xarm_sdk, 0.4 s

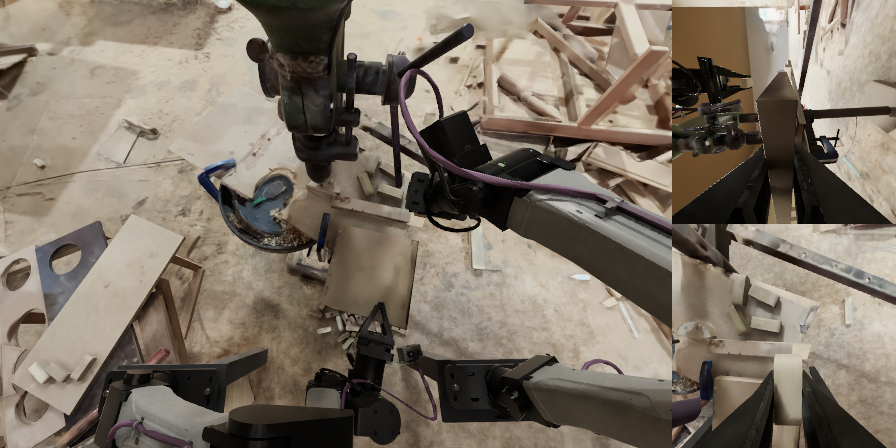R 339 -183 123, 39 -2 -92, -20 -98 -7, 23. L 136 -96 27, 97 -25 -4, -4 2 -100, 18. Camera 107 -3 612, 35 -1 -94, -1 -100 1
right.set_servo_cartesian([339.0, -182.6, 122.8, -175.9, -22.4, -13.1])
right.set_gripper_position(215)
left.set_servo_cartesian([135.9, -96.4, 27.1, -92.5, 0.3, -104.7])
left.set_gripper_position(168)

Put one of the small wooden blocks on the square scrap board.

right.set_servo_cartesian([297.7, -149.2, 134.9, -176.0, -22.8, -18.2])
right.set_gripper_position(0)
left.set_servo_cartesian([136.1, -96.1, 27.0, -92.5, 0.3, -104.7])
left.set_gripper_position(0)
